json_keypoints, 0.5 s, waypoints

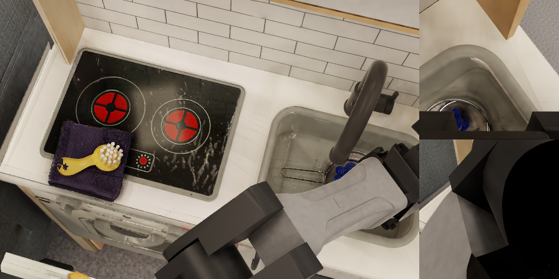R 375 -344 24, 36 -21 -91, -57 -82 -3, 29. Camera 84 -164 916, 34 10 -93, 27 -96 0
{"arm": {"points": [332.2, -319.0, 133.0, 388.9, -324.3, 24.6, 360.8, -364.4, 22.9]}}

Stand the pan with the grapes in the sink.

{"arm": {"points": [327.6, -319.5, 192.4, 383.2, -324.5, 83.3, 355.0, -364.6, 81.8]}}
